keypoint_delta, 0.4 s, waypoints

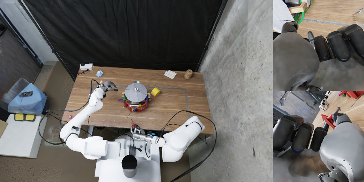R -12 1303 415, -35 -12 93, 94 1 35, 13, tips -68 -151 227, -66 -172 228, -31 -138 134, -12 -143 127, 7 -146 125. L -173 1116 689, 56 83 0, -42 29 86, 31, tips -53 150 220, -52 191 221, -18 147 127, 0 153 117, 17 159 112. Camera 1378, 1 86 51, 100 -1 0

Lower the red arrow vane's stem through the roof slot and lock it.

R493370509528558510505560498l500500500 L500500500499501504502499496t500500500i500499500r500500500
